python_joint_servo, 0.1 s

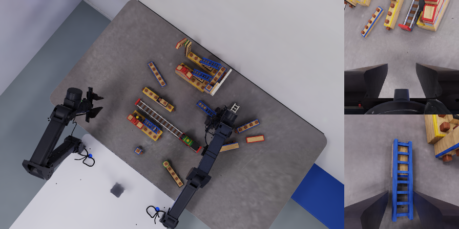R joints 6 155 143 -56 -25 101, 579 -151 23, 26 48 -84, 96 -5 27, 39. L joints 15 60 52 -52 23 -97, 266 311 182, 55 -25 -80, -81 -37 -45, 45. Camera 296 -116 1526, 10 9 -99, 61 -79 -1
right.servo_j([0.107, 2.704, 2.497, -0.978, -0.442, 1.754])
right.gripper.move(0.039)
left.servo_j([0.262, 1.041, 0.916, -0.904, 0.402, -1.701])
left.gripper.move(0.045)

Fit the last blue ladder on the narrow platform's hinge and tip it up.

right.servo_j([0.106, 2.702, 2.494, -0.968, -0.442, 1.754])
right.gripper.move(0.000)
